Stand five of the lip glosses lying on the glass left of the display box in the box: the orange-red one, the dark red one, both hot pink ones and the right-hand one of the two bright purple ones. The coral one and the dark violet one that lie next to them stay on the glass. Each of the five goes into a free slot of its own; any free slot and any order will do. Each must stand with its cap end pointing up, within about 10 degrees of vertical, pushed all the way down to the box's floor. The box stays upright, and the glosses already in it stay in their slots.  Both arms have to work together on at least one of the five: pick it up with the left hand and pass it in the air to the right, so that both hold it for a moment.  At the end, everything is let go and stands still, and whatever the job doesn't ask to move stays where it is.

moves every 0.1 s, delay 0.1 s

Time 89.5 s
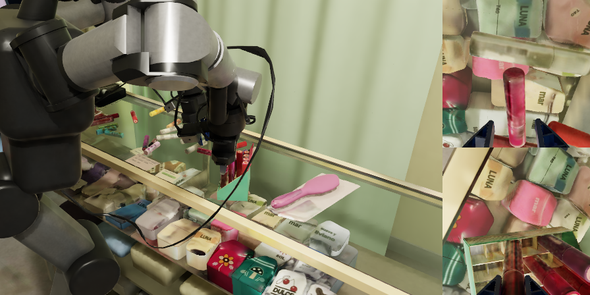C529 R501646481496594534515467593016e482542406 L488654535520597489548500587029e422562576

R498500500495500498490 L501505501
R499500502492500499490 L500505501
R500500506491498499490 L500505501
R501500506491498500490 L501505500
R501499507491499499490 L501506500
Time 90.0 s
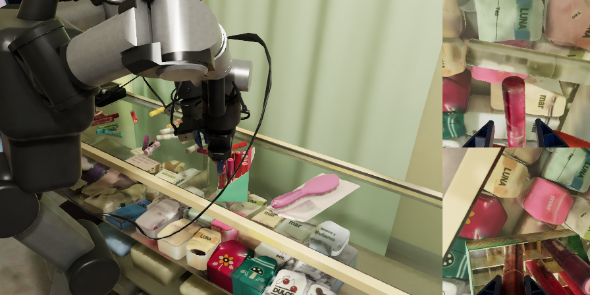C529 R500647482496598522514479597016e484540413 L488657535520597489548500587029e422563576

R501500507493500498490 L500506500
R501499507494499498490 L500506501
R501499507495499499490 L501505501
R501499507495500499490 L501504501
R501499506496500499490 L500504500
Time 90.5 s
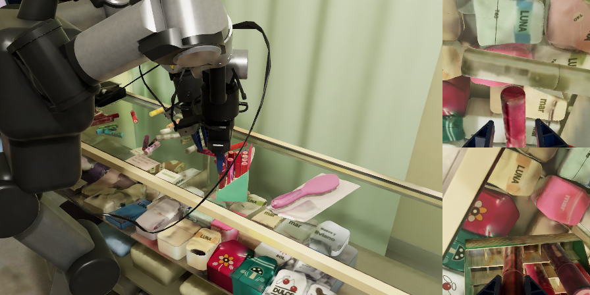C529 R500647484498599510514490599016e487538423 L488659535520597489548500588029e423565575

R501499506496499499490 L500504500
R501499505 L500502500
R501499505498500499490 L501502500
R501499504497500499490 L501502501
R501499505497500499490 L501503501
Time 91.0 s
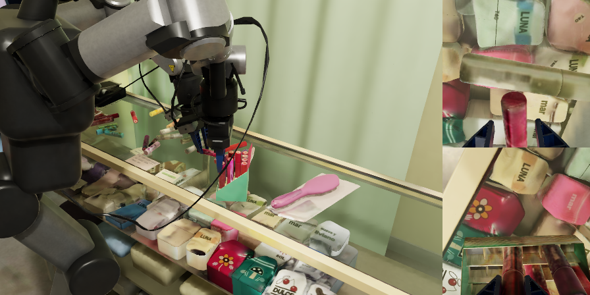C529 R500647485499600504514496599016e488537430 L488661535520597489548500587029e423566575

R501499505497500499490 L501503501
R501499505497500499490 L500503500
R501499505 L500502500
R501500504 L500502500
R501500503
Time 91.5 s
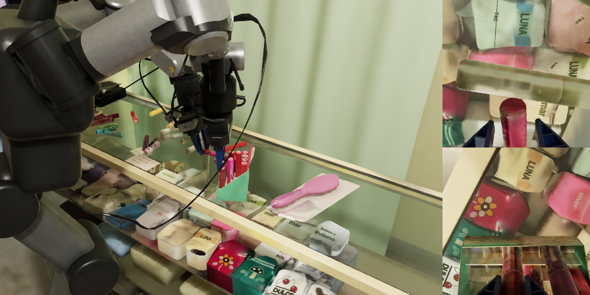C529 R500647486500600500514500599016e489537434 L488662535520597489549500587029e423567575

R501501503
R501502502
R501502502
R501503502
R500500500
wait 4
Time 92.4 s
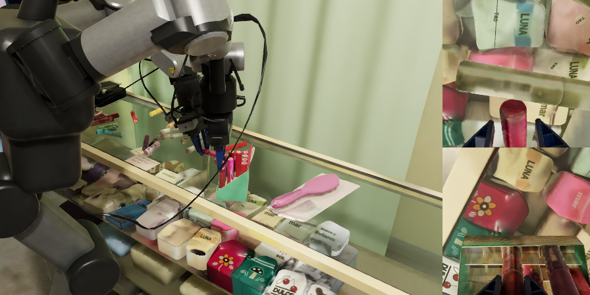C529 R500647487500600500514500599016e489537434 L488662535520597489548500587029e423567575

R500500500500500500514 L500500500500500500471
R500500500500500500512 L500500500500500500471
R500500500500500500510 L500500500500500500485
R500499501 L500499500500500500486
R500486501504500503500 L500483500498503497486
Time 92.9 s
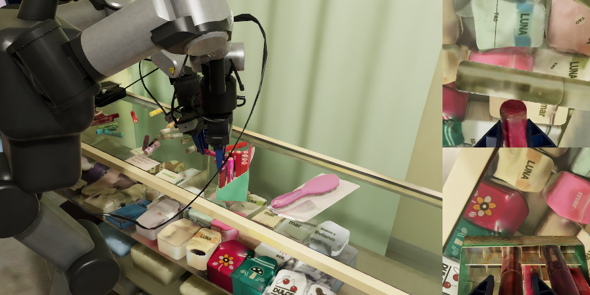C529 R500648487500600500514500599027e488537432 L488662535520597489548500587015e422566576

R500472502508500505500 L500466500497505495490
R504472506514501507500 L504465496495507492490
R503479509517500509500 L505474489494509490490
R505484509518502509500 L505481485493510490490
R505484511518502509500 L506481482493510490490
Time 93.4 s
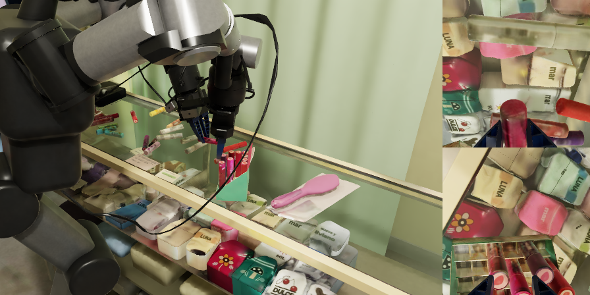C529 R499636490485596524515478597027e486538419 L490649531531592477561499580015e417562582

R506485511517501510500 L506481480493509490490
R507485511517501510500 L506481480493509490490
R507486511517502510500 L506481481493510490490
R506486511517502510500 L506480481493510490490
R506486510517501510500 L506480481493509490490
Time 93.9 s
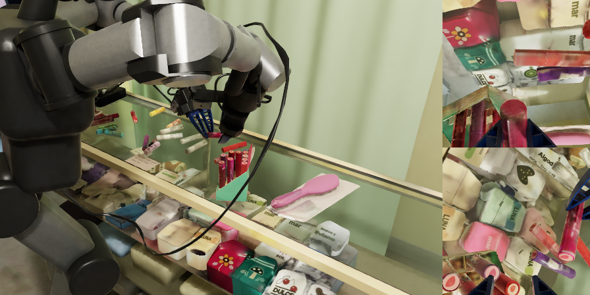C529 R501628497469579553521452585027e485545411 L493640520541582459574496567015e412564586

R506487509517501510500 L506481481493509490490
R504489509515501509500 L505482484494508491490
R502492509513501509500 L504484488494507492490
R498491511510500506500 L503481493496506494490
R495492512506500504500 L502480498497503496490
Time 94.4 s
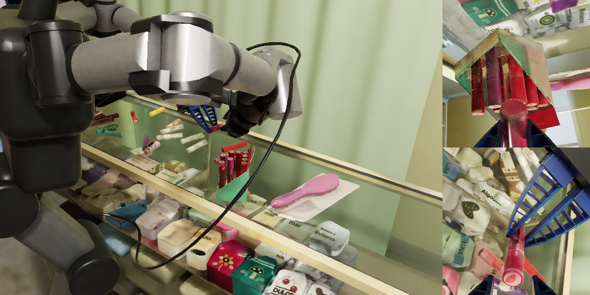C529 R502622502459557571531435570027e487550410 L495631513545570445582491556015e410568588

R493490513503500502500 L502479500498501498490
R493491511 L500483501
R496493507 L500488501
R500496503 L500494501
R501498501
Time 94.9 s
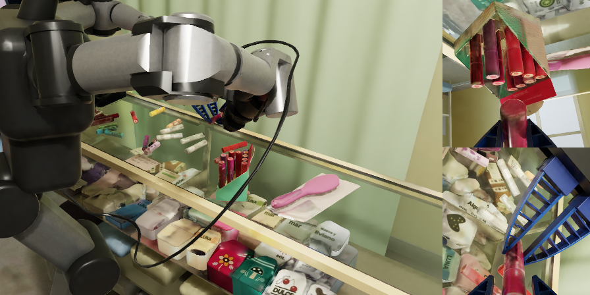C529 R499619506458555572532434568027e487551410 L495625513546569444582491556015e409567589

hold
hold
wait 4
R500500500500500500472
R500500500500500500472
R500499501500500500484
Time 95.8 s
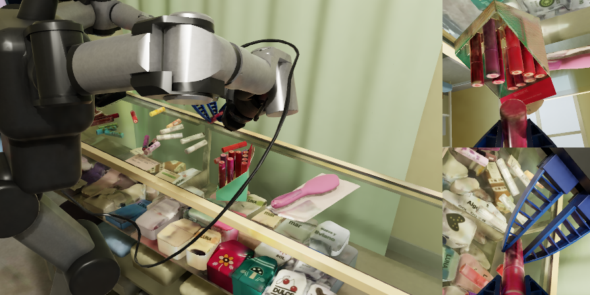C529 R499618506458555572532434568016e487551410 L495624513546569444582491556016e409567589

R500499501500500500484
R500500500500500500484
R500500500
hold
R500499500 L500499500500500500515
R500498500 L500498500500500500515
R505491492 L496491505500500500512
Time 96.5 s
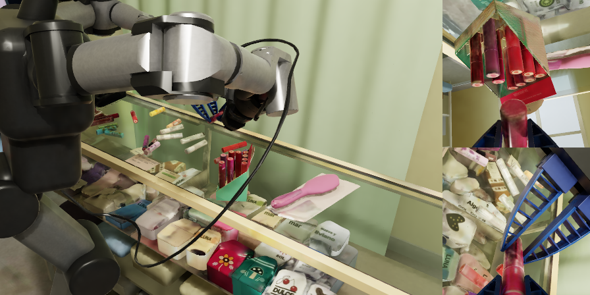C529 R499618506458555572532434568016e487550410 L495624513546569444582491556028e408566589

R511486483 L493485510
R512492482497500497490 L498493511501494501500
R507500484493500495490 L503504509501488504500
R502502488493500496490 L503509507501490504500
R502502488493500496490 L505508509501490503500
